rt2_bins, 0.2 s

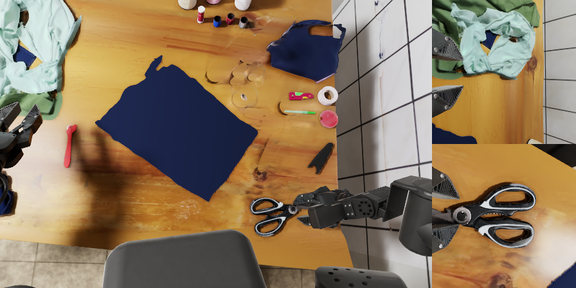R 162 -327 16, -6 34 -94, 98 21 1, 36. L 396 349 143, 80 -9 -59, -10 -99 1, 37. Camera 166 -4 880, 20 -11 -97, -2 -99 10

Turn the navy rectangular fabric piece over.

0 128 128 149 128 128 128 154 128 128 128 128 128 128 165
